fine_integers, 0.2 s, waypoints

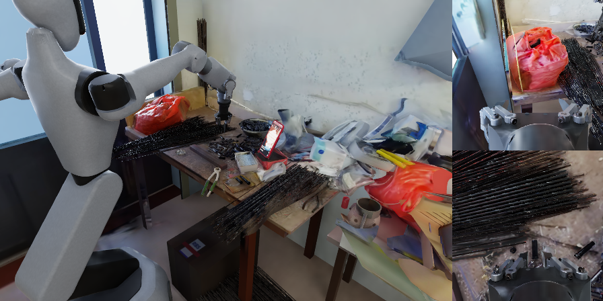R 683 -152 30, 9 12 -99, 80 -60 0, 24. L 300 437 220, 74 -33 -58, -40 -92 1, 90. Camera -518 -931 681, 75 47 -47, 53 -85 0
68297,-15226,3013,-27399,-13788,-2105,2414,29972,43749,21966,25800,-5289,13225,8980

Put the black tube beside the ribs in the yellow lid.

68444,-15104,3102,-27391,-13797,-2148,2492,29972,43749,21966,25799,-5289,13225,8980
